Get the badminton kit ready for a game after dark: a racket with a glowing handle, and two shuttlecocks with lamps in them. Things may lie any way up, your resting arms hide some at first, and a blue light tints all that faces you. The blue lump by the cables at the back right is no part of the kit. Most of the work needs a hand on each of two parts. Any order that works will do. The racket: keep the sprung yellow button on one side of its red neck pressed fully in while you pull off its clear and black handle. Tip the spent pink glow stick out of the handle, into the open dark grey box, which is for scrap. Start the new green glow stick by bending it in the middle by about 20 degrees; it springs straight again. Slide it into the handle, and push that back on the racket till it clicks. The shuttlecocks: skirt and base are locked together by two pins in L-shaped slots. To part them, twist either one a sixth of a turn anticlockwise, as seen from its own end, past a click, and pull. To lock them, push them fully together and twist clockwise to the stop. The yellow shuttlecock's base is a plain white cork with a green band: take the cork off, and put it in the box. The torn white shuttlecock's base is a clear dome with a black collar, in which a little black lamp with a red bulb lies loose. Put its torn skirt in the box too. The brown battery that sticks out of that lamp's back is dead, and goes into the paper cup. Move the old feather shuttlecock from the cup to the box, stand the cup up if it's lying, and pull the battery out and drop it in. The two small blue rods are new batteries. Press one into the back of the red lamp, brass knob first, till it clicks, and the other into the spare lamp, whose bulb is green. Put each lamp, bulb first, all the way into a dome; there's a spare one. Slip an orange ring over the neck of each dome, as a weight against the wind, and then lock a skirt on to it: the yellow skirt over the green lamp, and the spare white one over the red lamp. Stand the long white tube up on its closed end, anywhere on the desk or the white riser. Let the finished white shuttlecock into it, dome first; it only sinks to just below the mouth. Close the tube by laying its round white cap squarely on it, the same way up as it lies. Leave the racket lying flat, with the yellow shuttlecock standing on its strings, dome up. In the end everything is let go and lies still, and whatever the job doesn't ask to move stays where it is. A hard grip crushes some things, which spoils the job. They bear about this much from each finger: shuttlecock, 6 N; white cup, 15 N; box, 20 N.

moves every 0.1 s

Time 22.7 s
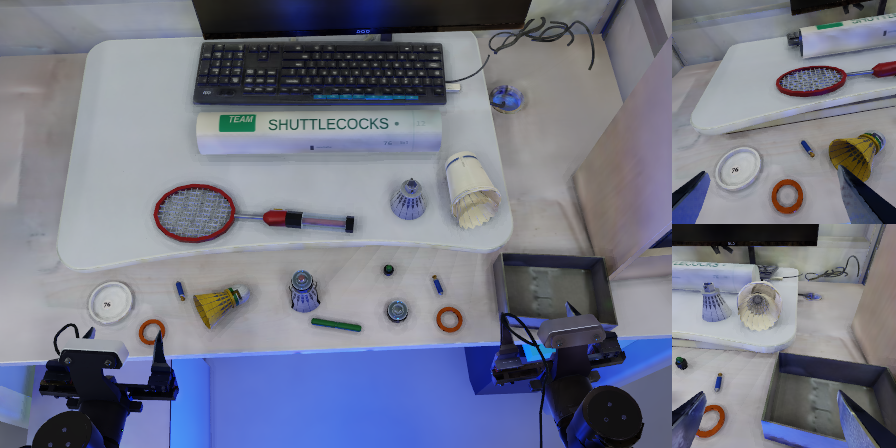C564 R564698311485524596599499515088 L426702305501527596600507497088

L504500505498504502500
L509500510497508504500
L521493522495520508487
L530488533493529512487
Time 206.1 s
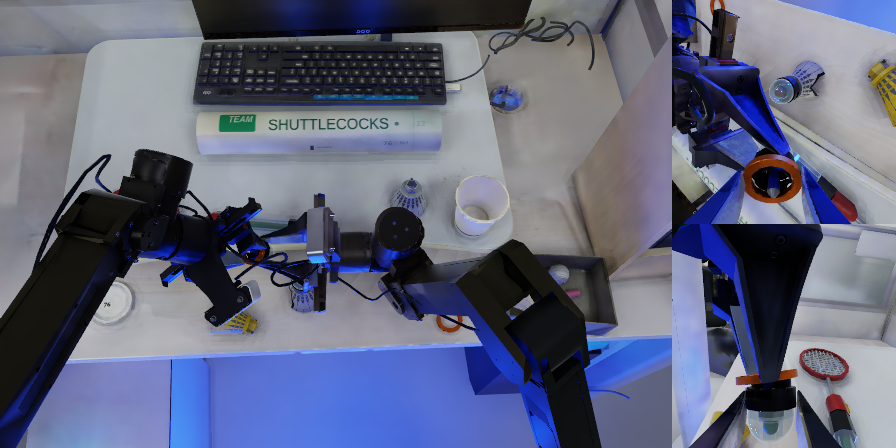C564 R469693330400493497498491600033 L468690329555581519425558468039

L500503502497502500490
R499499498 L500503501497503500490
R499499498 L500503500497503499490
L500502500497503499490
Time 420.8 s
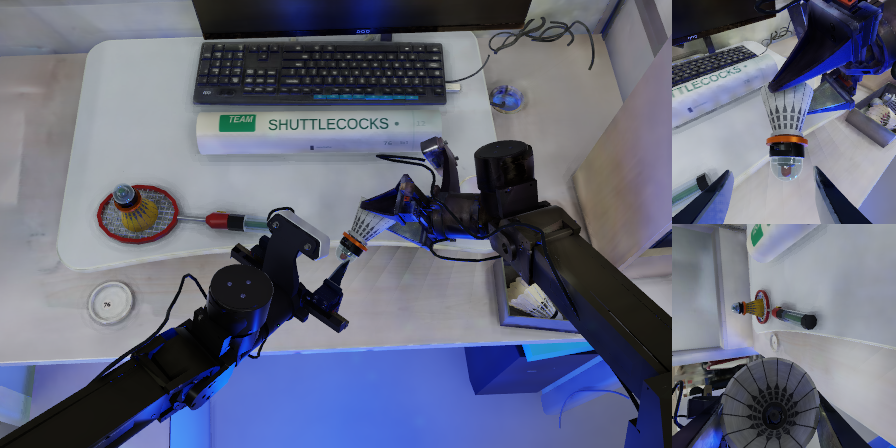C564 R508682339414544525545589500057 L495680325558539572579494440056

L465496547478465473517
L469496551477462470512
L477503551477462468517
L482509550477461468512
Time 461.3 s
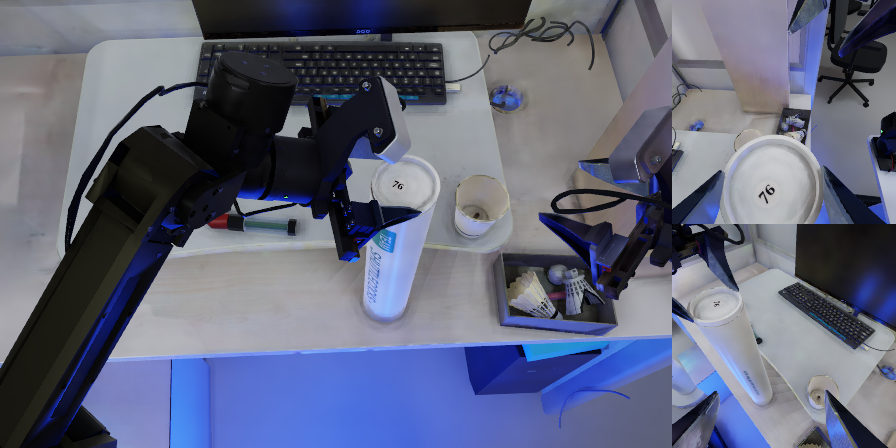C564 R549625317432547556564502577070 L515631322588546516518499402066

hold
hold
hold
hold
hold
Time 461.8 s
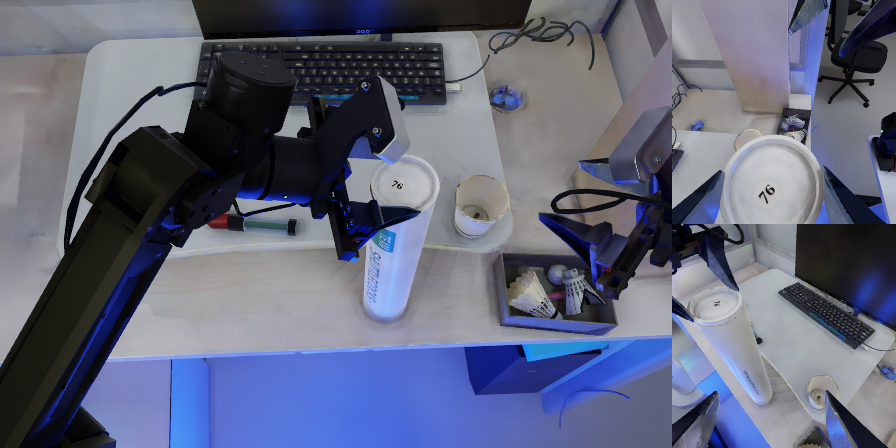C564 R549625317432547556564502577070 L514631322588545516518499402066

L500501500499501501514
L500501500499500501510
L501501500500500500507
hold
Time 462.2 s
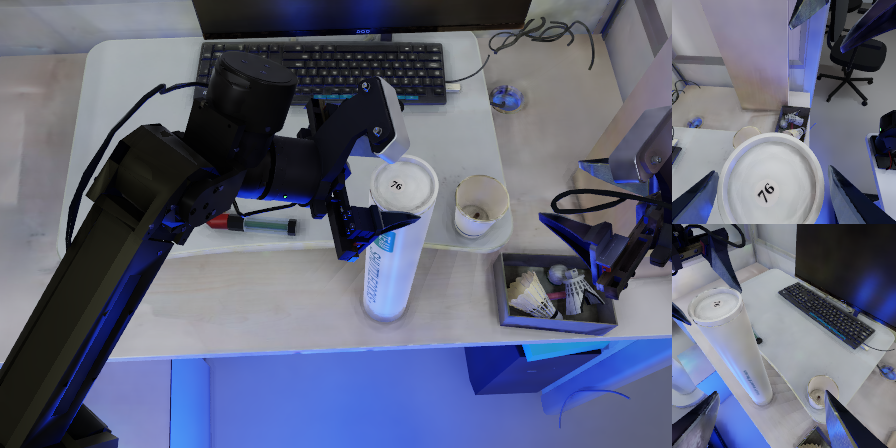C564 R549625317432547556564502577070 L514632322587547515518498402075

L501498500
L501496500
L501496500501500499513
L500496500501500499513
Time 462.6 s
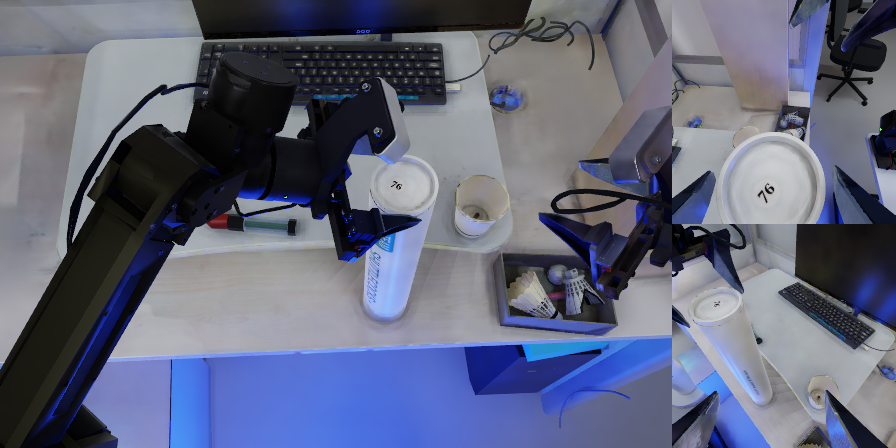C564 R549625317432547556564502577070 L514632322587547515518498402084

L500496500501501499507
L501497500
L501498499
hold
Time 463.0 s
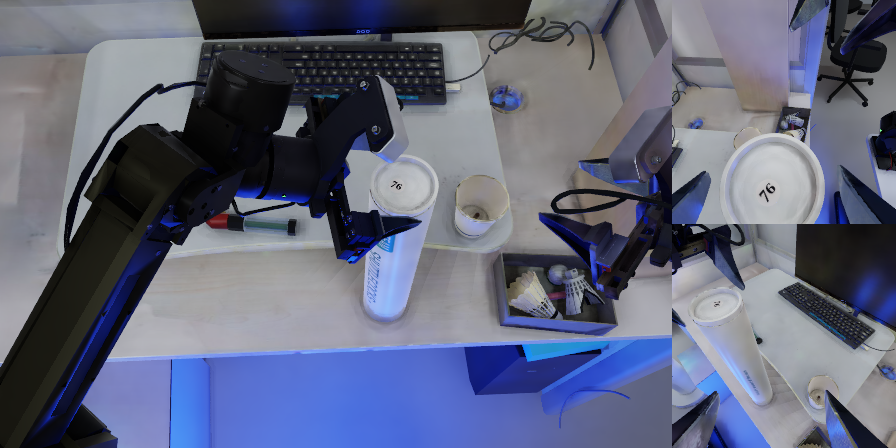C564 R549625317432547556564502577070 L514631322587546516518498402087

L496496499
L491493498
L485490497
L481488495
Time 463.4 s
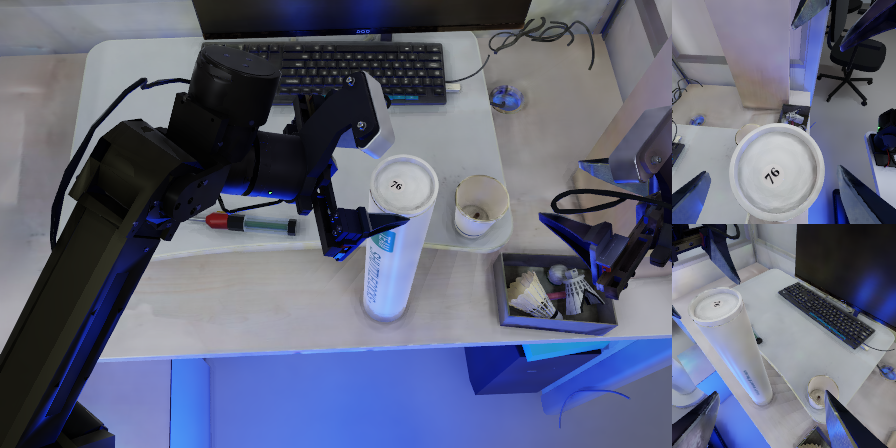C564 R549625317432547556564502577070 L510629322587547516519498402087

L474488493
L469491492
L464494491
L460498491500501500500
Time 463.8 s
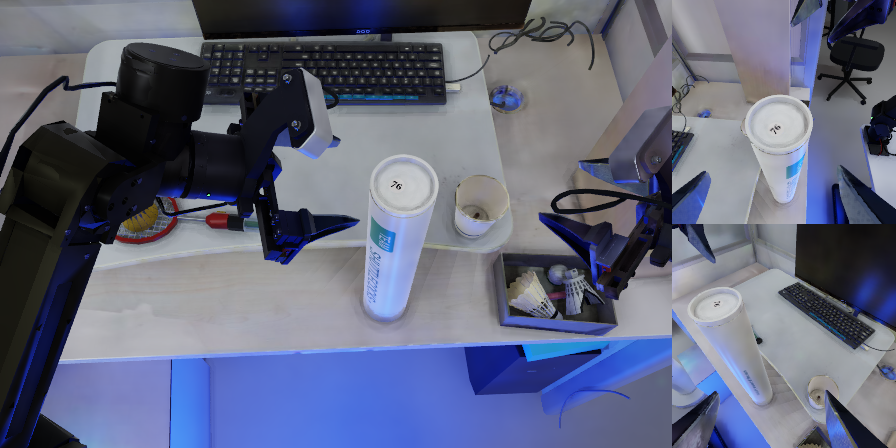C564 R549625317432547556564502577070 L497626320587546517520498402087

L469499492
L480499493
L492499495
L498500498
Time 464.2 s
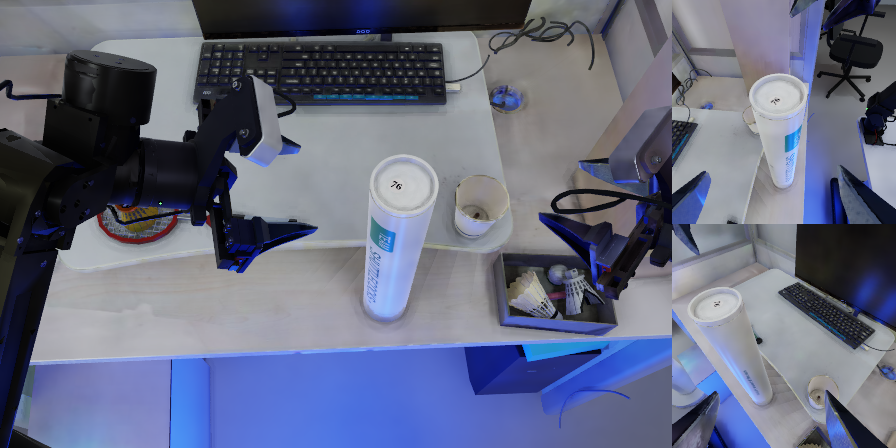C564 R549625317432547556564502577070 L489626318587546516520498402087

L501499498
L501499498
L501499499
L501498499
L501498498
L501499499
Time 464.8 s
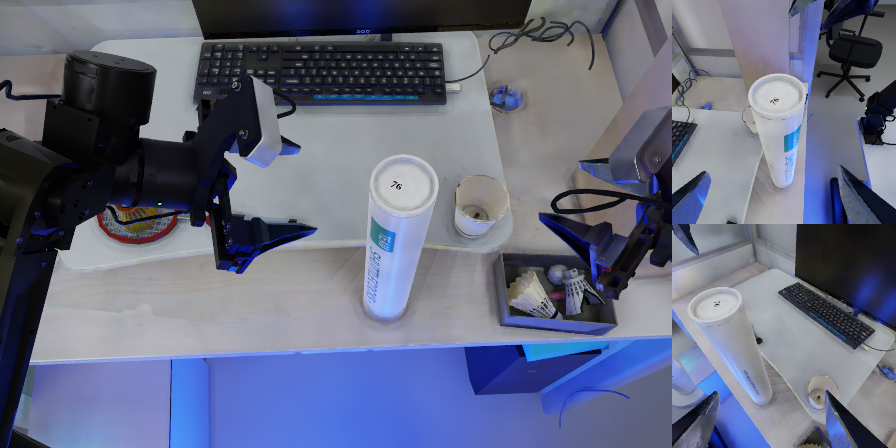C564 R549625317432547556564502577070 L489626318587546516519498402087

hold
hold
hold
hold
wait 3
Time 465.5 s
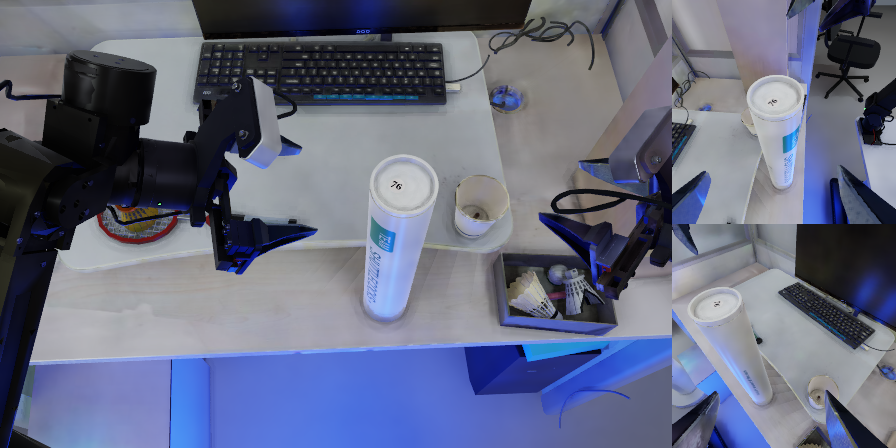C564 R549625317432547556564502577070 L490626317588546516518498402087

hold
hold
hold
hold
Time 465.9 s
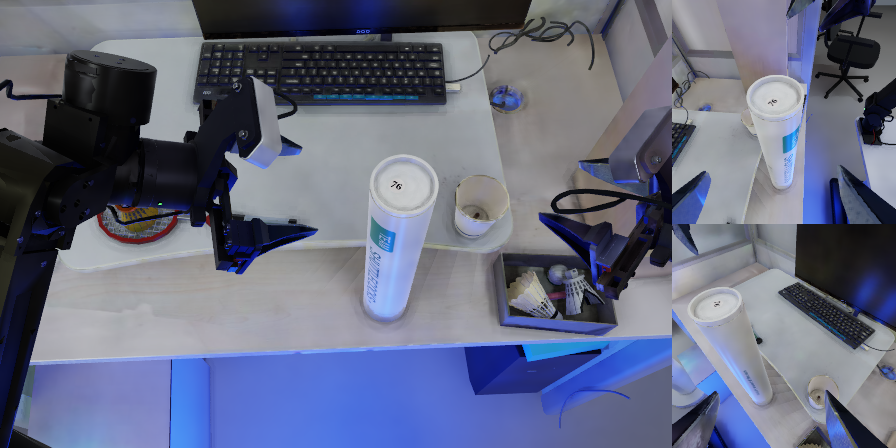C564 R549625317432547556564502577070 L490626317588546515518498402087

hold
hold
hold
hold
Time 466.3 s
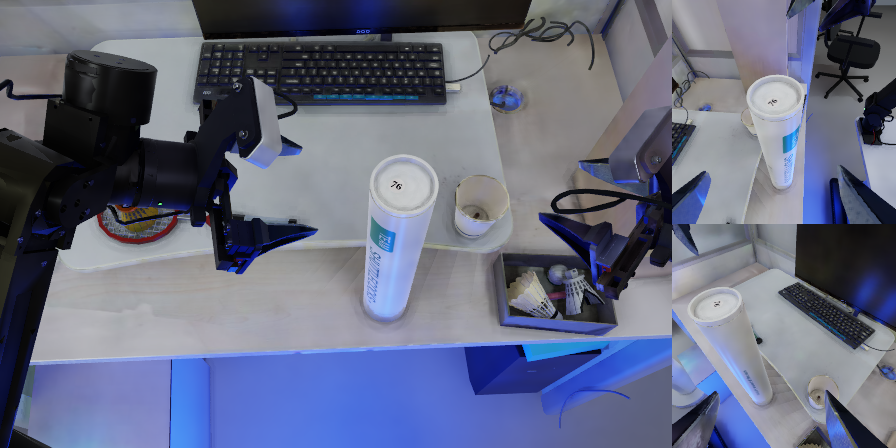C564 R549625317432547556564502577070 L490626317588546515518498402087

hold
hold
hold
hold
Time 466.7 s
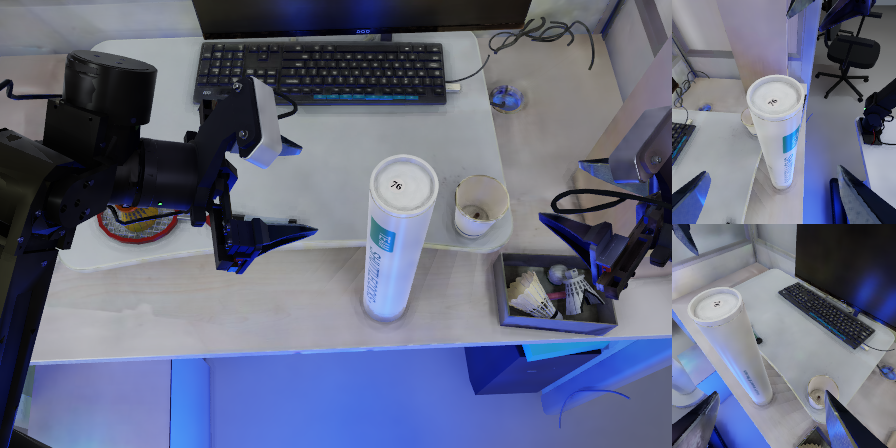C564 R549625317432547556564502577070 L490626317588546515518498402087

done
